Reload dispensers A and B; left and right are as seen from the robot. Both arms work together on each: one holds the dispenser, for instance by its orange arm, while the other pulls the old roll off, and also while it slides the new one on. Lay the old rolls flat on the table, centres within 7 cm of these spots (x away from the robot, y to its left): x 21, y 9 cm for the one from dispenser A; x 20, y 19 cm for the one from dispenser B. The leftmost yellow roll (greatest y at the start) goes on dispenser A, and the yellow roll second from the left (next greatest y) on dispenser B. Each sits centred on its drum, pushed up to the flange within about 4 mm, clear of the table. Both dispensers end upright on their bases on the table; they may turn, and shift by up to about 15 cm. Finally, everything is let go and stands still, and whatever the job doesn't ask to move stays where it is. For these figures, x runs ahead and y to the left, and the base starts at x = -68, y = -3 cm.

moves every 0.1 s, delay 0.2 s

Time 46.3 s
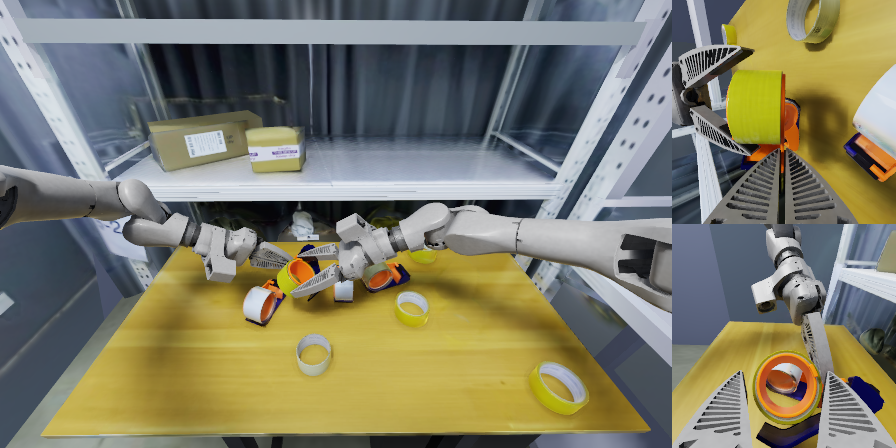C535 R477621368411546502501497600104e604560299 L472627385580556523442582503003e410523308 E500536

R512490504
R513490505 L501503500500500504497
R513490506 L502506500499500507497
R513491507 L503507503499499512497
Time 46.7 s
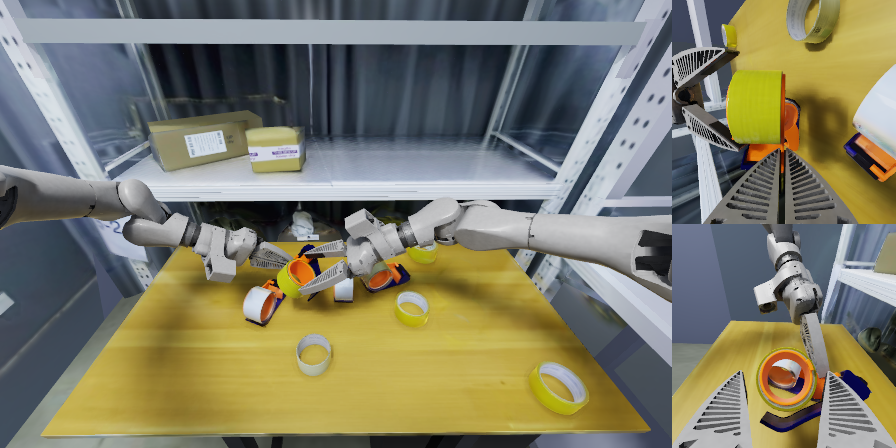C535 R482619368411546502501498600104e606559298 L472628384579558522440580502003e410522308 E500536

R513492507 L503510504498499516497
R514492507 L505508504499499517497
R514492507 L506509504499500517497
R514492508 L506509504499500517497
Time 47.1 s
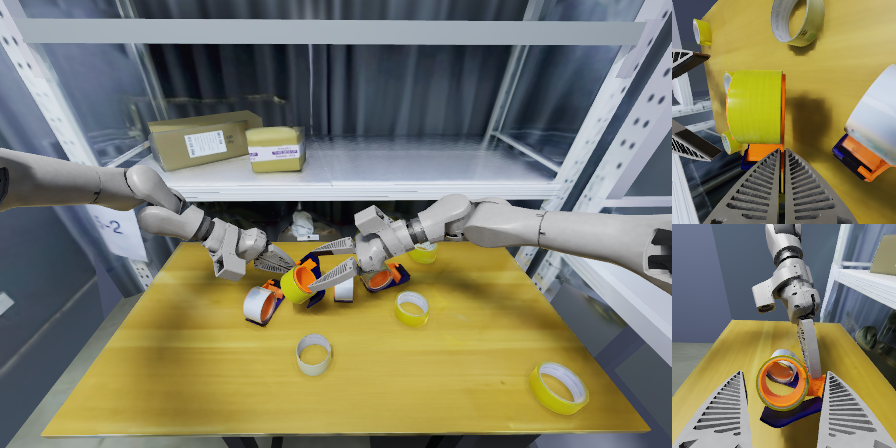C535 R487618369411546501500498600104e608558297 L473633385564574521425566499003e411516308 E500536

R513492508 L506510504499500518497
R513492508 L507510504498500518497
R514493507 L507510504498499518497
R514493508501502500500 L506511504499500518497
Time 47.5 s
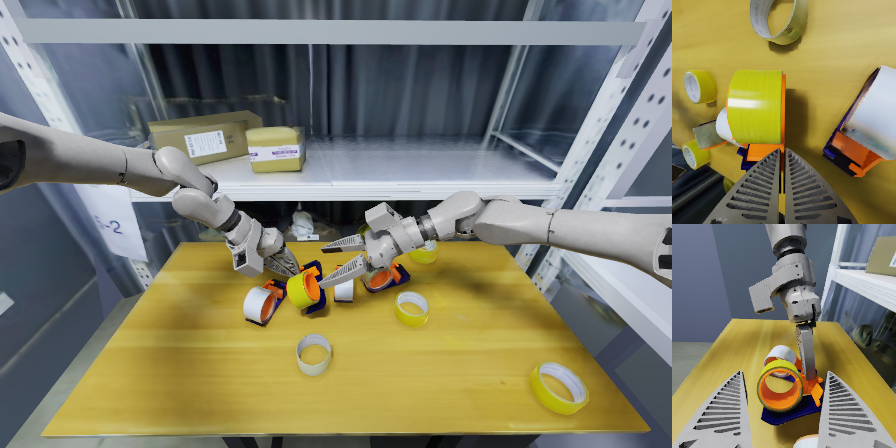C535 R492617371411546501500498600104e610557296 L475638385544588519411545496003e418510311 E500536

R514493508 L506512503499500518497
R514493507 L506512503498500518497
R514494507 L505512505498499518497
R513494508500502501500 L506514503498500517497
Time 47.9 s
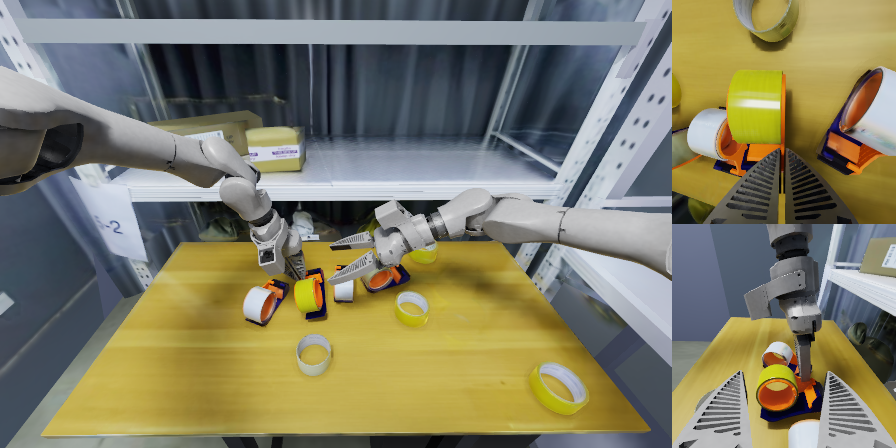C535 R498616373412547503502497600104e611556295 L477643386520597516402521494003e432508315 E500536

R513493508 L507514502498500516497
R514493507 L506514501499500510497
R514494507501502501500 L505514499500501504497
R511494506 L500511499
